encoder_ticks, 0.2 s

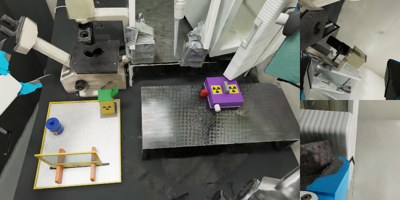R joints -52 75 -113 56 60 10, 401 -449 589, 97 -22 -6, 5 -4 100, 65. L joints 34 70 -73 -69 51 87, 453 265 382, 92 -36 -16, 32 44 84, 125. Camera -3 10 856, 50 -12 -86, -14 -99 6
1456,2906,763,2681,2735,2165,65,2431,2839,1220,1269,2629,3033,125

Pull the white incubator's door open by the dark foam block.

1401,2913,766,2728,2758,2117,55,2431,2839,1220,1269,2629,3033,125
